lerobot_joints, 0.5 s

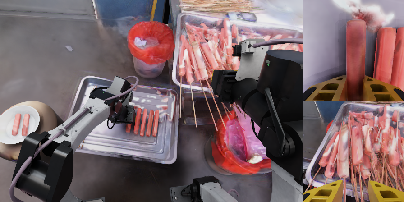R joints 0 65 109 -76 3 2, 247 -238 636, 86 -5 -52, -6 -100 0, 27. L joints -30 103 73 -45 13 -20, 317 8 269, 12 -32 -94, -21 -93 29, 13. Camera -3 4 996, 47 -12 -87, -14 -99 6
{"right_j1.pos": 0.2, "right_j2.pos": 64.6, "right_j3.pos": 109.1, "right_j4.pos": -75.5, "right_j5.pos": 3.3, "right_j6.pos": 2.1, "right_grip.pos": 29, "left_j1.pos": -29.5, "left_j2.pos": 102.6, "left_j3.pos": 73.3, "left_j4.pos": -45.1, "left_j5.pos": 13.2, "left_j6.pos": -20.2, "left_grip.pos": 14}

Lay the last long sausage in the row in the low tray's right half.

{"right_j1.pos": 0.2, "right_j2.pos": 64.6, "right_j3.pos": 109.1, "right_j4.pos": -75.5, "right_j5.pos": 3.3, "right_j6.pos": 2.1, "right_grip.pos": 29, "left_j1.pos": -30.4, "left_j2.pos": 101.4, "left_j3.pos": 72.2, "left_j4.pos": -44.3, "left_j5.pos": 13.8, "left_j6.pos": -20.4, "left_grip.pos": 11}
